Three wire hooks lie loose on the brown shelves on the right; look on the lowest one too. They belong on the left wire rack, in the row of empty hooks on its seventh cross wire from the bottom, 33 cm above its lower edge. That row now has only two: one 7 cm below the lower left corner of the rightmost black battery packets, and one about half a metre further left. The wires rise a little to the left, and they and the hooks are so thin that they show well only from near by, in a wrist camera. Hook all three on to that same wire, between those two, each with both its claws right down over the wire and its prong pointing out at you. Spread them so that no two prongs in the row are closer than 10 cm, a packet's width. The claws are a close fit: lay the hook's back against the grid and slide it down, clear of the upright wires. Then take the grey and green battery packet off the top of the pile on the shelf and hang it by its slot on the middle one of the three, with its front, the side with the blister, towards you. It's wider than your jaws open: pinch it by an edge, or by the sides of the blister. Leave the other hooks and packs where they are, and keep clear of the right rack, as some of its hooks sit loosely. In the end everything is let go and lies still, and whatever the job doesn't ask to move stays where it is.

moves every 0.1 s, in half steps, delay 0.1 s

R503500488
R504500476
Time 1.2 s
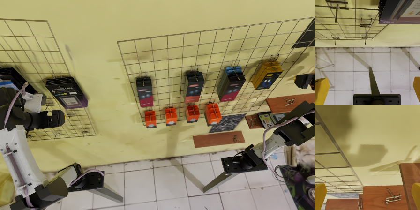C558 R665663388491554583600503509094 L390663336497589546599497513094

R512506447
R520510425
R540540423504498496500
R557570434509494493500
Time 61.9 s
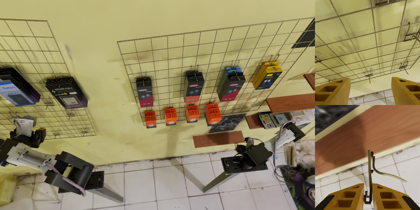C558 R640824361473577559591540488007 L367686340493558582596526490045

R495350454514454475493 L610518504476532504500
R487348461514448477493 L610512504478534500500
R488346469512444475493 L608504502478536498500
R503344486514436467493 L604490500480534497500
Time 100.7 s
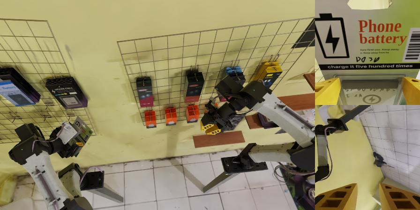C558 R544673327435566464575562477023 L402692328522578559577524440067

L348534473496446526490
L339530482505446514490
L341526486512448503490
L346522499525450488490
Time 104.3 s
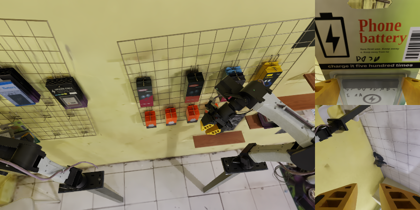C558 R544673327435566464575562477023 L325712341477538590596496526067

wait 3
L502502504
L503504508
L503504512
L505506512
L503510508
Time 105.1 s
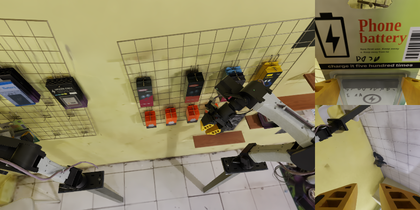C558 R544673327435566464575562477023 L325712343477537590597499525067

L503510508500496494490
L504510506500496494490
L506512506501496492490
L506516506499498492490
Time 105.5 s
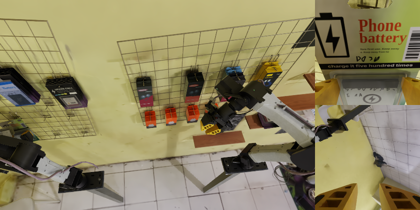C558 R544673327435566464575562477023 L324711344476536590597500525067

L500500500500500500490
hold
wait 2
L504500496498498496490
L507498492497498492490
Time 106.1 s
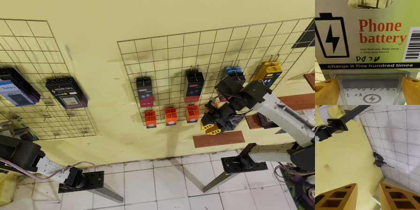C558 R544673327435566464575562477023 L324711344477536590597500525067

L507496488499498492490
L503488486
L499480484
L499478480502498506490
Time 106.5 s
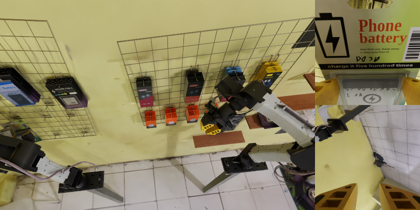C558 R544673327435566464575562477023 L326714343479539590597493525067

L499474482501500508490
L501474484503500508490
L501474482503502508490
L501474482504502506490
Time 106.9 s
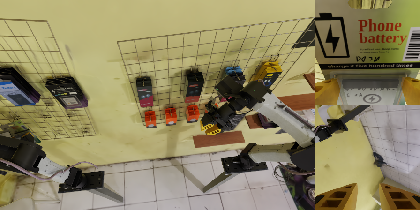C558 R544673327435566464575562477023 L326713341478540589596494526067

L503474482503502508490
L501472482503502510490
L501474486503502508490
L501476492503502508490
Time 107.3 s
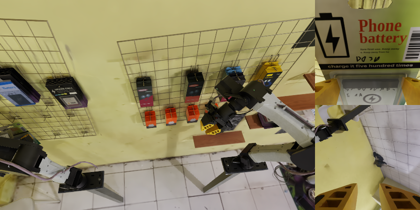C558 R544673327435566464575562477023 L326712339478540589596494526067

L502476496505502508490
L502478496506502506490
L502478496504500506490
L500480496504500506490
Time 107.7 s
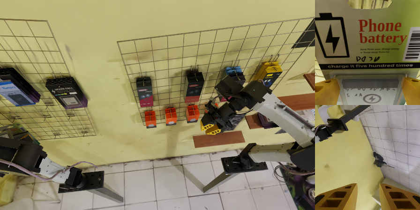C558 R544673327435566464575562477023 L326711338478539589596495526067

L502484496
L502494498
hold
hold
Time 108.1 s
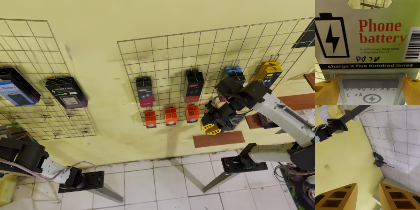C558 R544673327435566464575562477023 L326709338477538590597497526067

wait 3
L502504498
L502504498
L502504498
L502504500
L504504500
L502504500
hold
hold
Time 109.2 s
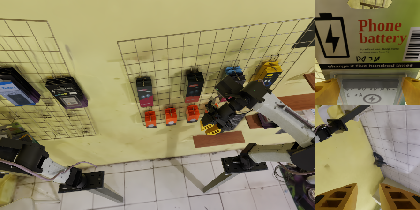C558 R544673327435566464575562477023 L326709338477538590597497526067

hold
L502506504
L503514508
L505514508
L503516512498500494490
L499518516498500494490
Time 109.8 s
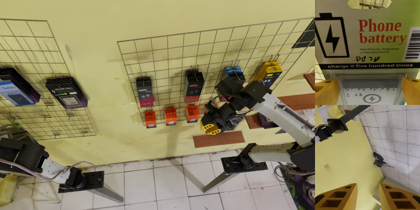C558 R544673327435566464575562477023 L326709338476536590597499526067

L499518516498500494490
L499524514499498490490
L499526512497498490490
L499528514497498490490
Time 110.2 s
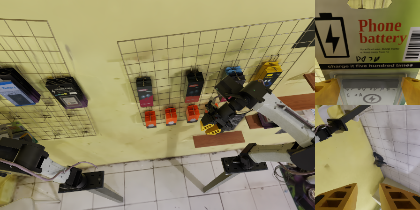C558 R544673327435566464575562477023 L326709340476535591597500525067

L499526516497498490490
L499524512497498490490
L501524508497496490490
L500522504497496492490
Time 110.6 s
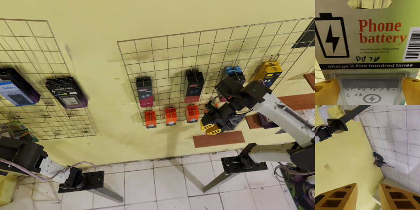C558 R544673327435566464575562477023 L326710341477535591597500525067

L502522504497498492490
L500522504497498492490
L500520504497498492490
L500516504496498494490
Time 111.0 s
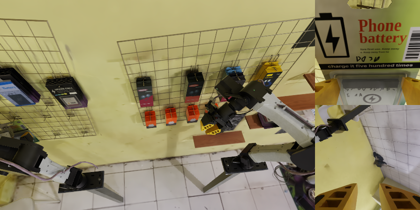C558 R544673327435566464575562477023 L326711342477536590597498526067

L500510502
L500506500
hold
hold
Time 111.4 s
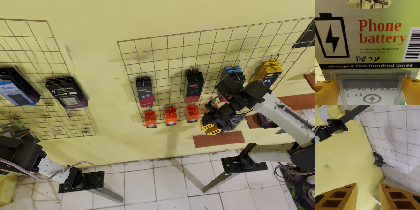C558 R544673327435566464575562477023 L326712342477538590596497526067

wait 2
L500502504
L500504506
L499504510
L497500510
L497500510
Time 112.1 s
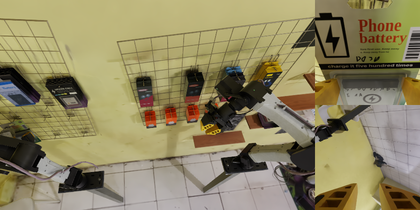C558 R544673327435566464575562477023 L326713343477538590597497526067

L497500510
L497500508
L497500508
L497502508
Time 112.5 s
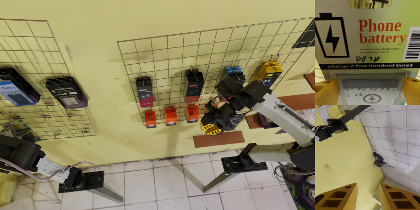C558 R544673327435566464575562477023 L326713344477538590597497526067

L497504510
L497504510
L497504510
L497504510
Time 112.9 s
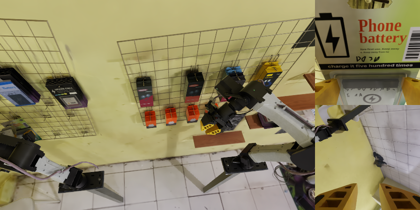C558 R544673327435566464575562477023 L325714346477538590597497526067

L497504510
L495504512
L495504512
L495504512
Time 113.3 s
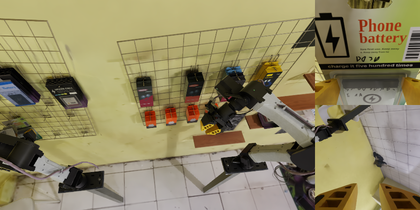C558 R544673327435566464575562477023 L325715348478538590597497526067

L495500512
L495500508
L496498504
L494498502
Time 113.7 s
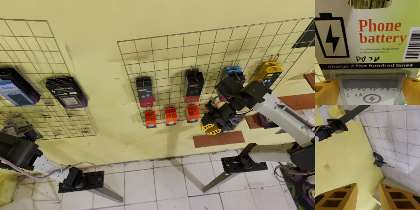C558 R544673327435566464575562477023 L325716349478538590597496526067

L494498502
L494498502
L494498502
L496498500
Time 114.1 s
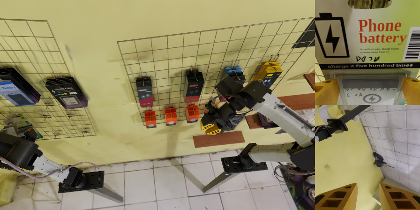C558 R544673327435566464575562477023 L325716349477538590597496526067

L496498500
hold
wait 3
L498498500500500500521
L498498500500500500521
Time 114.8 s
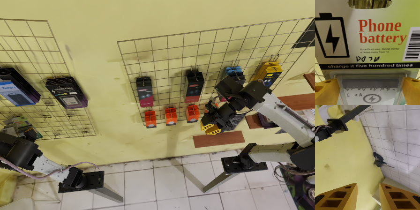C558 R544673327435566464575562477023 L325716349477538590596497526073

L498498500500500500515
hold
hold
hold
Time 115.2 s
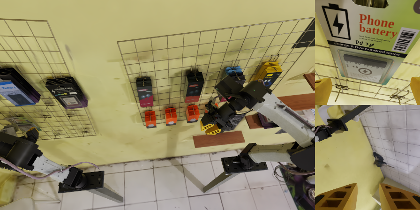C558 R544673327435566464575562477023 L325716349477538590596497526087

L500496498
L500494494
L503488484
L506480476
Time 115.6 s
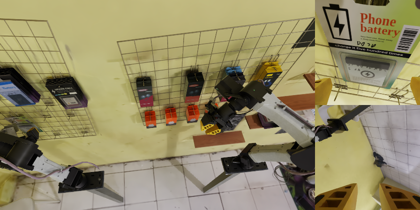C558 R544673327435566464575562477023 L326717349478540589596494526087

L507464462504502506500
L510450453505504512500
L514442445505506514500
L516442447505508516500
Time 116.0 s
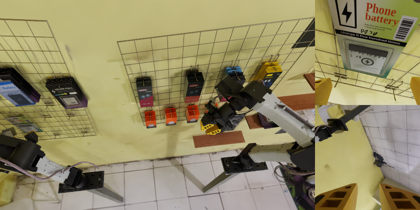C558 R544673327435566464575562477023 L327715341478542588595489529087

L511444459507508519500
L508448467507508521500
L510456471505508518500
L508458475505508516500
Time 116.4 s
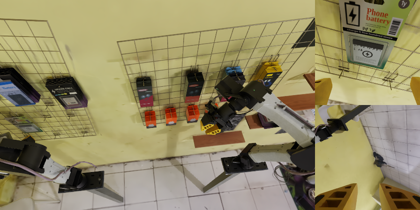C558 R544673327435566464575562477023 L329710334478541588595489529087

L505460480505508518500
L505464484505506518500
L505466486505506516500
L505468486505506512500
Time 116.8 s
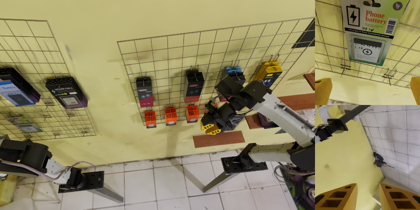C558 R544673327435566464575562477023 L330708331478540589596492527087

L505468484505504512500
L505466484505504514500
L505470490505504512500
L502472494505504514500
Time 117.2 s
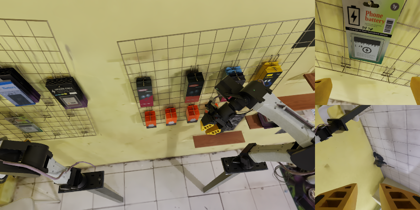C558 R544673327435566464575562477023 L330707329478540589596492527087

L502474498505504512500
L502476498503504510500
L502478498503504508500
L502478498503504510500
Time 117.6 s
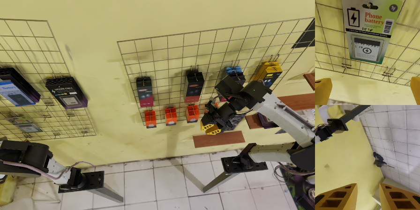C558 R544673327435566464575562477023 L330706329479540589596493526087

L502482500503502508500
L502488500504502504500
L502494500
hold
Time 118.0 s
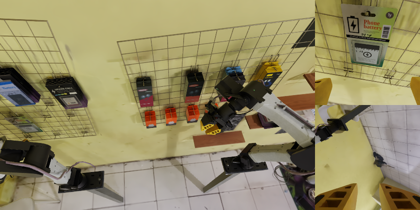C558 R544673327435566464575562477023 L330703329478537590597497525087

hold
hold
hold
hold
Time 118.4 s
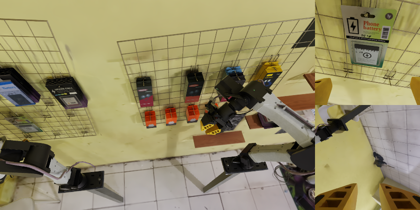C558 R544673327435566464575562477023 L330703329478537590597496525087

hold
hold
hold
hold
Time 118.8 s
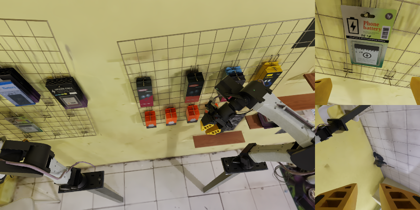C558 R544673327435566464575562477023 L330703329478537590597496525087

hold
hold
hold
hold
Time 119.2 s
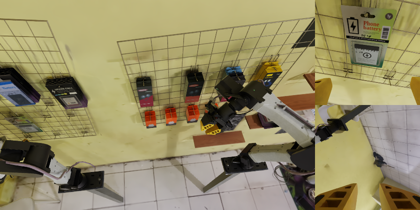C558 R544673327435566464575562477023 L330703329478537590597496525087

hold
hold
hold
hold
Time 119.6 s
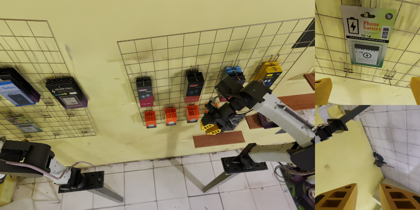C558 R544673327435566464575562477023 L330703329478537590597496525087

done
